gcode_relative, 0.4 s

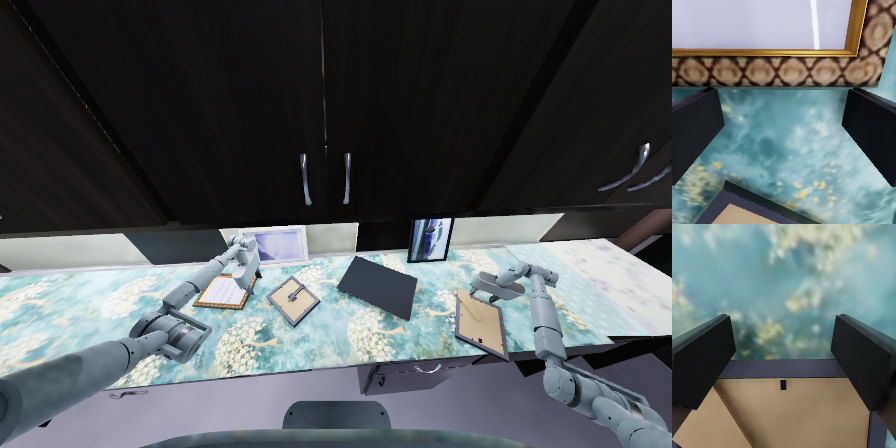R 593 -692 20, 21 -13 -97, -49 -87 1, 73. L 656 410 20, 1 0 -100, 100 -9 1, 88. Base. Camera 119 0 858, 77 0 -64, 0 -100 0

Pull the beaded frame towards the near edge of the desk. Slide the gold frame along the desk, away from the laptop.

T1 G91 G1 X-16.0 Y9.3 Z0.0 A0.0 B0.0 C0.0 S72.6
T2 G91 G1 X-9.4 Y17.6 Z-0.4 A0.1 B0.2 C0.0 S87.9
